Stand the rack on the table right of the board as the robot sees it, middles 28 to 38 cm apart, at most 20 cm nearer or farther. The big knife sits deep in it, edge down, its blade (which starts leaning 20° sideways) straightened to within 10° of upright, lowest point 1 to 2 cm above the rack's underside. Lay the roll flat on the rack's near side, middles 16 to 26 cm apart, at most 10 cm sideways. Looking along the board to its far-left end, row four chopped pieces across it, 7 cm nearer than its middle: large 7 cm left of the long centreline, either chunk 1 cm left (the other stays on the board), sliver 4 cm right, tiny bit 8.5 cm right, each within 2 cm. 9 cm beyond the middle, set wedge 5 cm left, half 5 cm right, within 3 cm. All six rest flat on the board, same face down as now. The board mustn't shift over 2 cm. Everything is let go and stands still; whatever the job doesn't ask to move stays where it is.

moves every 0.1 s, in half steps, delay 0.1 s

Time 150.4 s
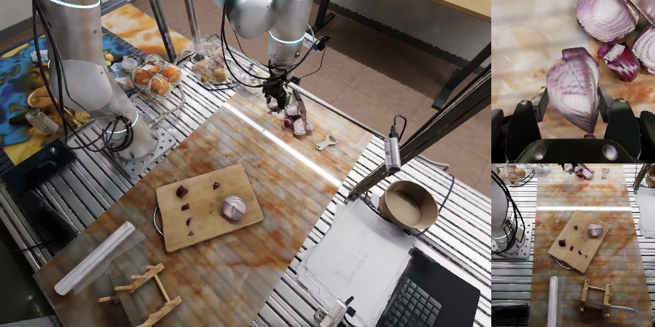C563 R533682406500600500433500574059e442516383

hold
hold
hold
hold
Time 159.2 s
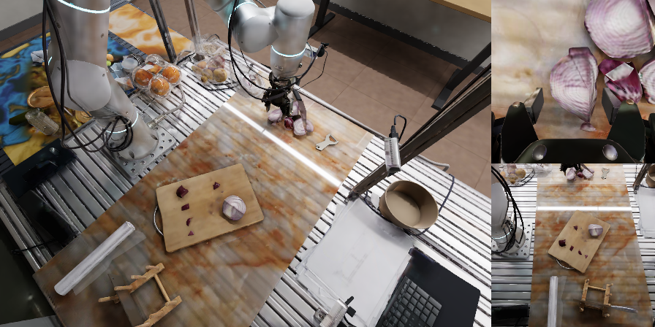C563 R536692404501600500417501556069e450521386

R496512499
R497512497
R497510497
R496508499
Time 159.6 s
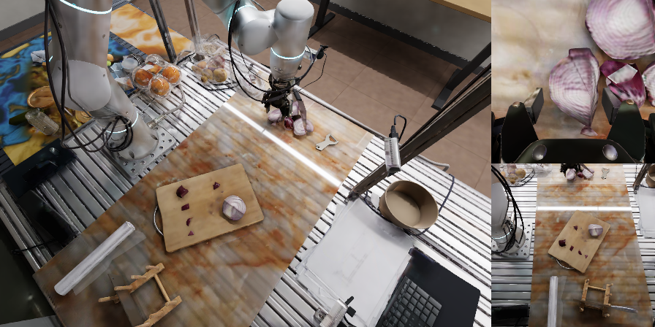C563 R536694404501600500417501556069e451521386

R496508499
R497508497
R497508497
R499508497
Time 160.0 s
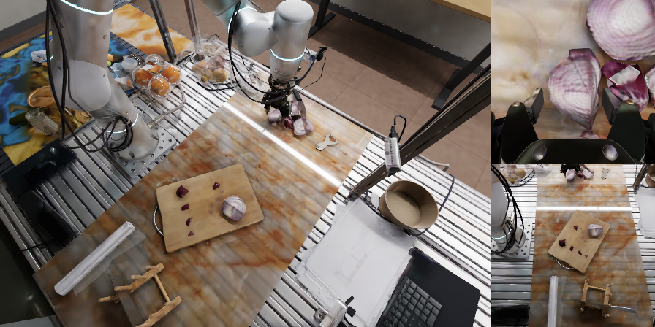C563 R535695404501600500417501556069e451522386

R498508499
R498508499
R499508497
R499508497
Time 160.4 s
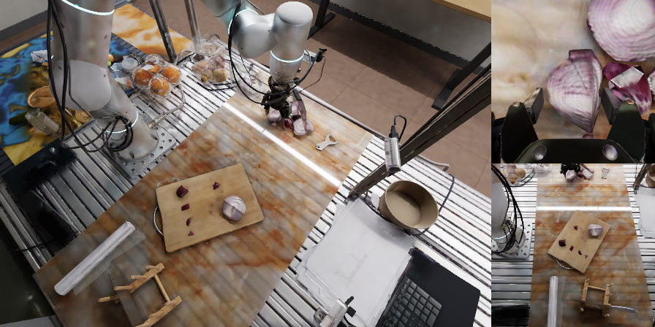C563 R535696404501600500417501556069e452523387

R499508497
R499506497
hold
hold
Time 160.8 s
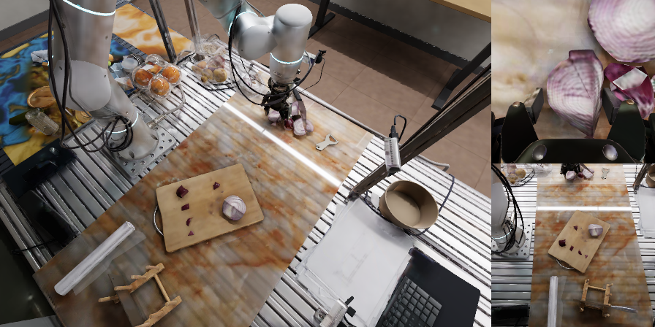C563 R535697404501600500417500556069e453523387

hold
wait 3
R497500501500500500466
R497500501500500500466
R498500499500500500468
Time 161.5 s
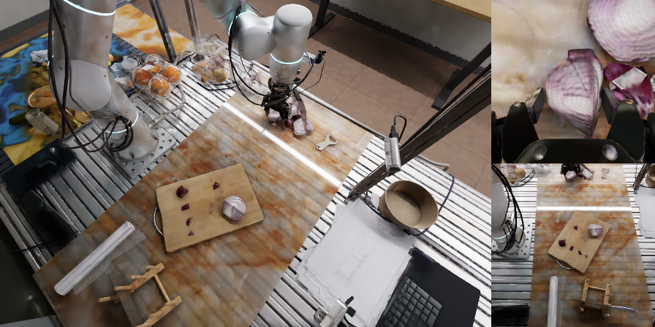C563 R535697404501600500417501556063e453523387

R500500500500500500477
R500500500500500500477
R500498500500500500477
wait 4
R500494500
R500490500
R502478501
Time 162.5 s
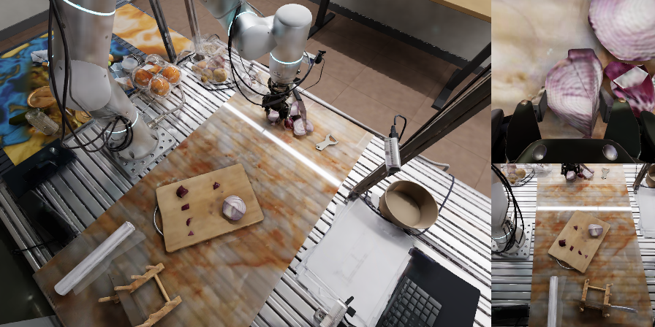C563 R535697404500600500417500556059e453523387

R502470501
R504466501
R504466501
R504470501
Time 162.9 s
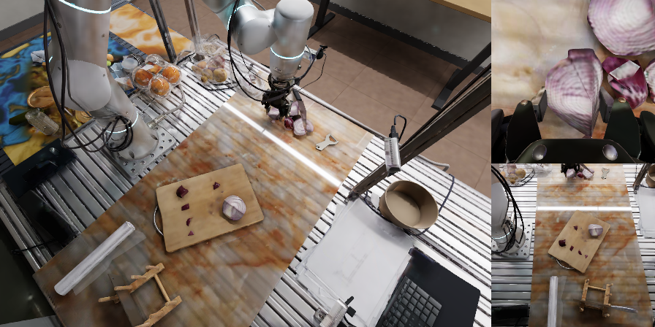C563 R535692403500600500417500556059e450521386

R506470502
R504468501
R508464503
R509462503
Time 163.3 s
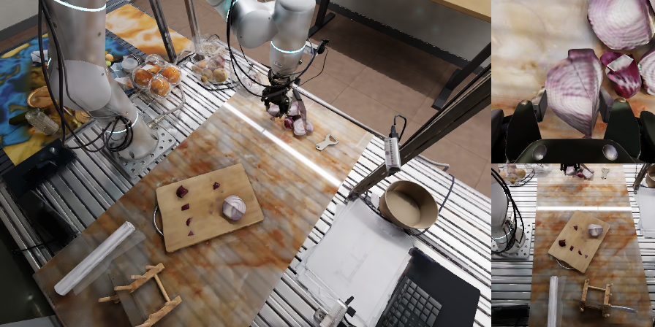C563 R534687403500600500417500556059e446518384

R509468503
R508480503
R506492502
R504496501
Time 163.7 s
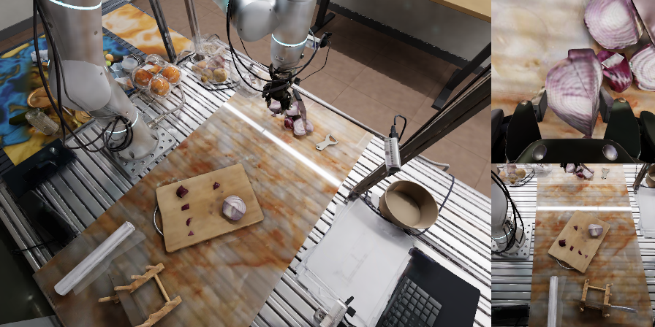C563 R535683403500600500417500556059e443517383

R504498501
R504498501
R504498501
R504498501
R504498501
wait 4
R499498491e497498497
R492496463500496500490e492494487
R483494424500492500490e483488470
R467494386500492500490e473482456
R451496359499490502490e463478448
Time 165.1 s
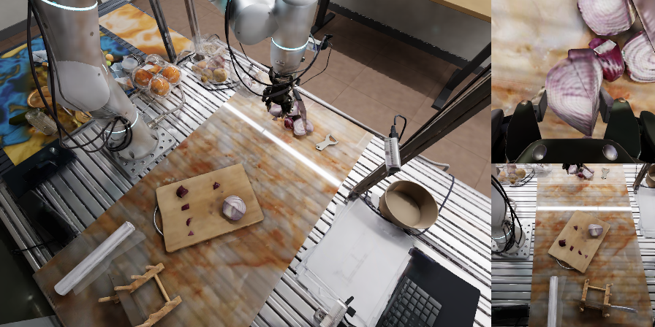C563 R534681395501600500414501551059e441515379

R434496342499486502490e454476445
R418498334499486502490e444476444
R401498334499486502490e436476447
R386502344499486502490e432478454
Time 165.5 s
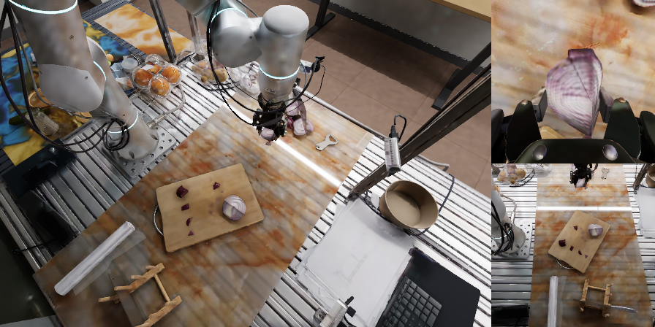C563 R523680365502600500408501539059e433511369

R380502361499486502490e429480461
R376504378499486504490e432482469
R385506401499488502490e437486479
R399506425501490503490e447490487
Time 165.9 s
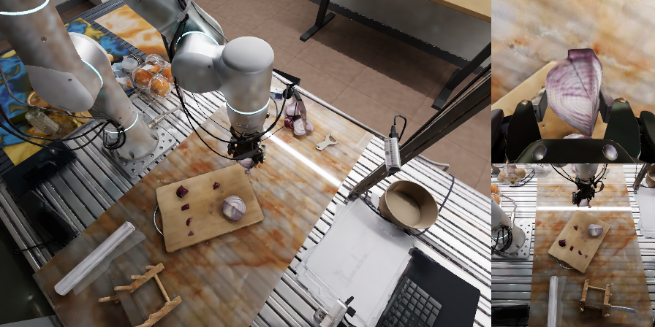C563 R503679339501600500404501527059e420507362

R417506447501494503490e458492491
R448504468e474496495
R474502489e487498500
R489502500
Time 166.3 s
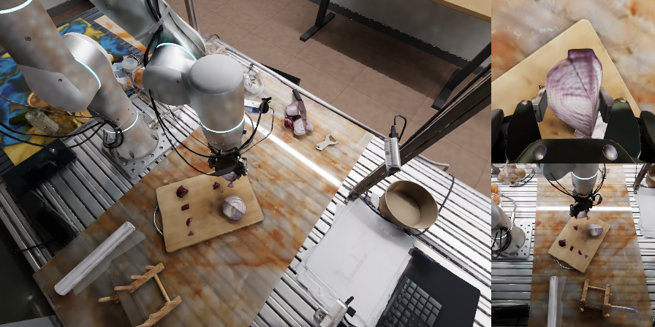C563 R491680329501600500403501523059e413506360

R496502501
R496502501
hold
R496502501
R497502501
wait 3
R497510501
R497520501
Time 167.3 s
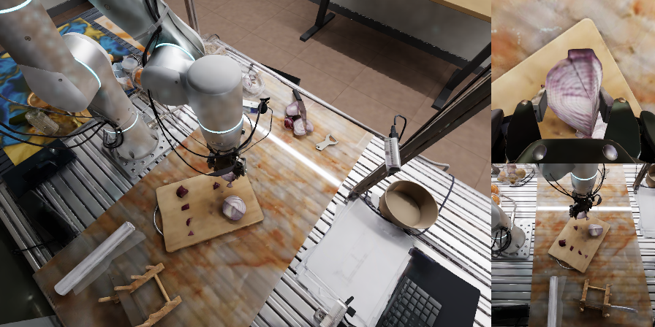C563 R490680329501600500403501523059e413506360

R493526502
R493526502
R496524501
R496522501
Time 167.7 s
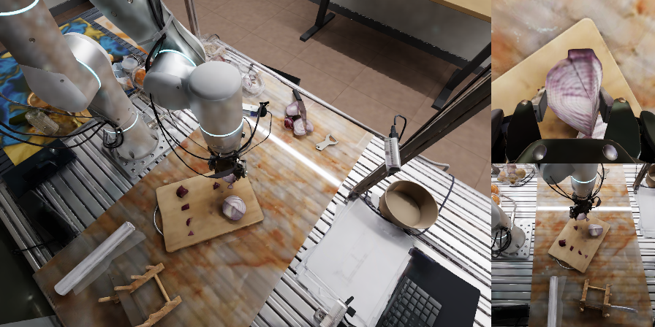C563 R490684329501600500403501523059e417507360

R494516500
R494514500
R496514501
R496514501
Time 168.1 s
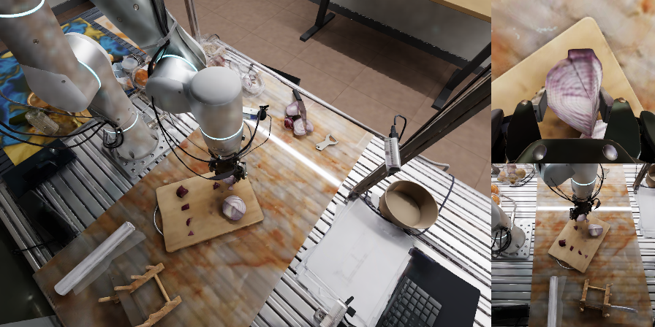C563 R490687329501600500403501523059e421508359

R496514501
R497512501
R496512501
R496510501
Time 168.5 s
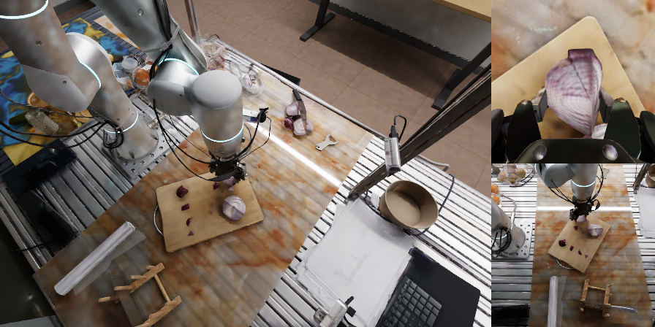C563 R490689329501600500403501523059e423508359

R496510501
R497510501
R497508501
R496508501
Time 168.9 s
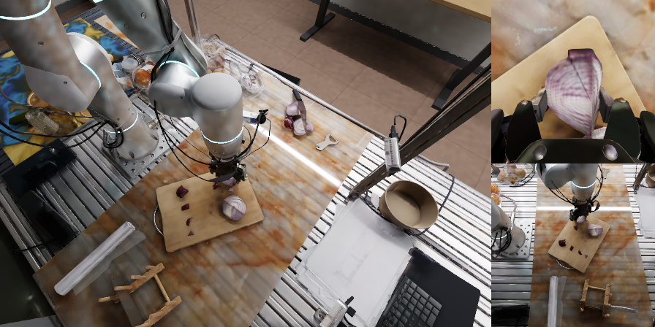C563 R490690329501600500403501523059e425509358

R497508501
R496510501
R496508501
R496508501
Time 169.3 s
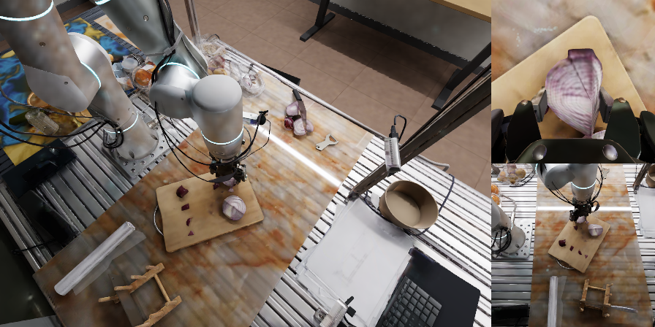C563 R490692329501600500403501523059e426509358

R497508501
R497510501
R496508501e503502491
R496504501e499502491
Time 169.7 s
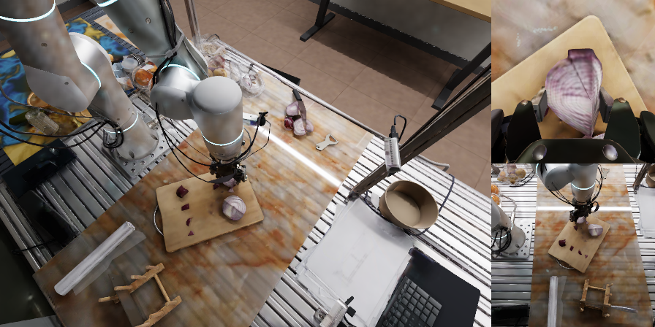C563 R490693329501600500403501523059e428510358

R497502501
hold
hold
hold
R497502501500500500514
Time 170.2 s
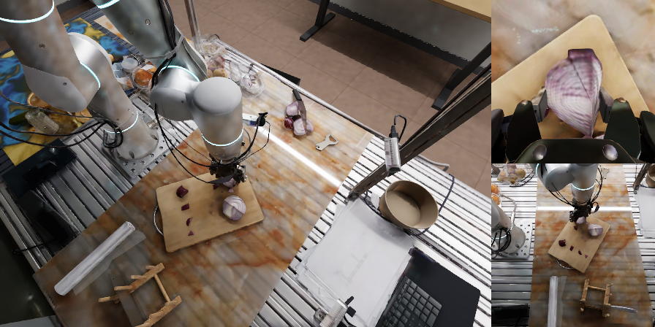C563 R490693329501600500403501523059e427510357

R497500501500500500512
R498500499500500500512
R498498499
R500486500
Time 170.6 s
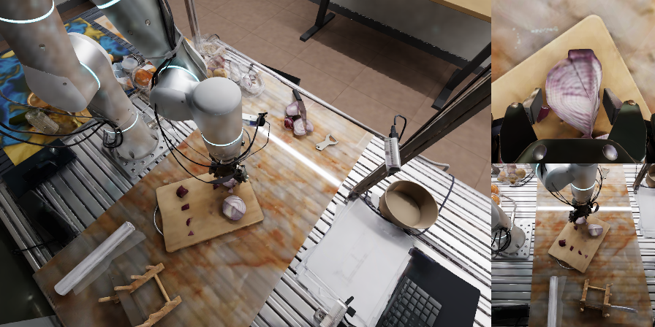C563 R490693329501600500403501523071e427510357

R500474500
R504466499
R507464498
R509464499
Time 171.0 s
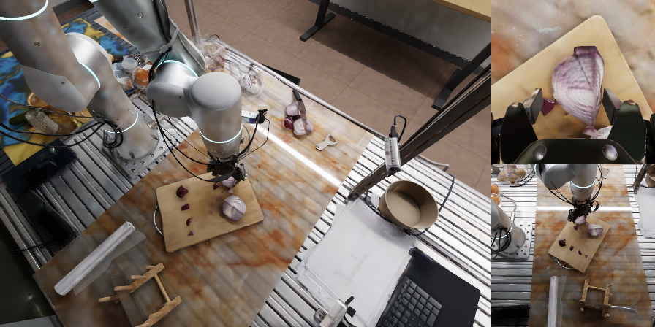C563 R488689329500600500403500523071e422508358

R509468499
R509468499
R506466500
R509464499
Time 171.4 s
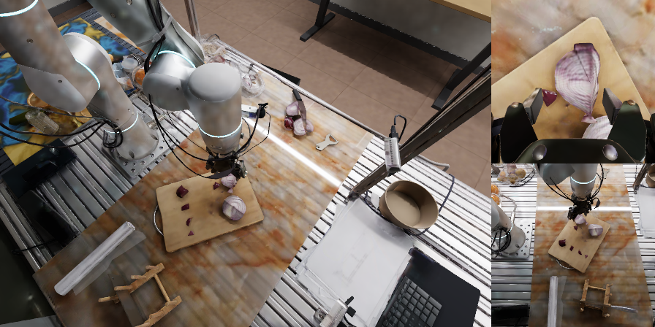C563 R488684329500600500403500523071e416506359

R509464499
R509464499
R507466498
R509478499
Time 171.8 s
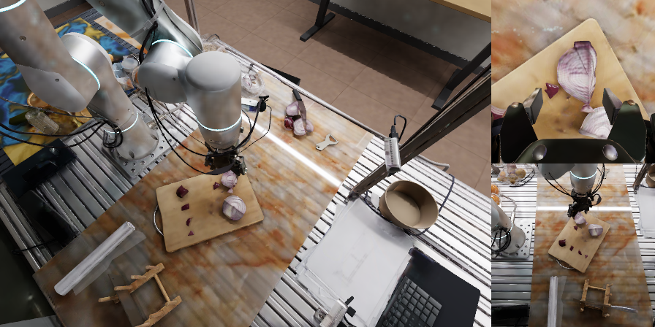C563 R489678329500600500403500523071e410505360

R506490500
R504496501
hold
hold
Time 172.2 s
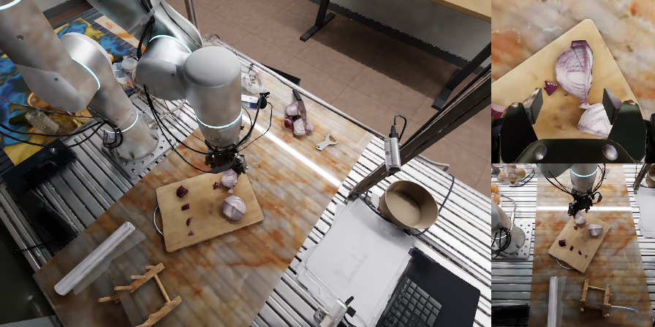C563 R489676329500600500403500523071e408505361

hold
hold
hold
hold
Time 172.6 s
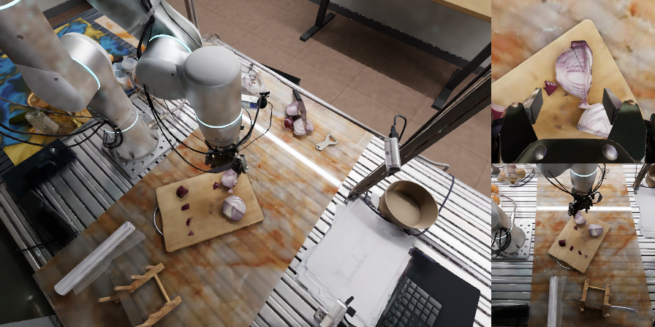C563 R489676329501600500403501523071e407505361

hold
hold
hold
hold
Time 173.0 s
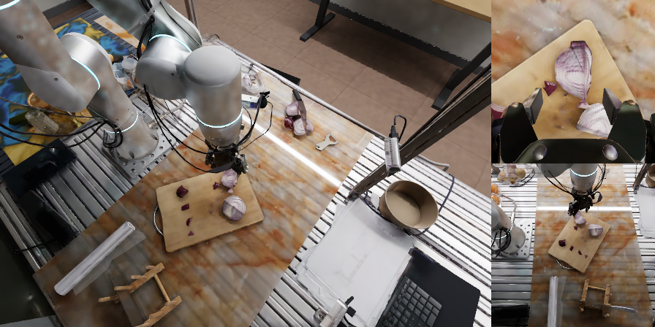C563 R490676329501600500403501523071e407505361

hold
hold
hold
